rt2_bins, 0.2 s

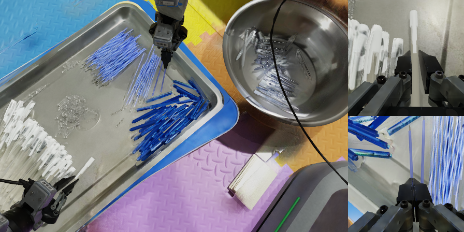R 541 -117 13, -24 43 -87, 87 49 0, 2. L 522 253 21, 3 -67 -74, -100 -4 -1, 10. Camera 324 125 734, 15 -20 -97, -78 -63 1

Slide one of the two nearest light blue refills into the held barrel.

0 128 128 141 128 128 128 255 127 128 135 128 128 128 255
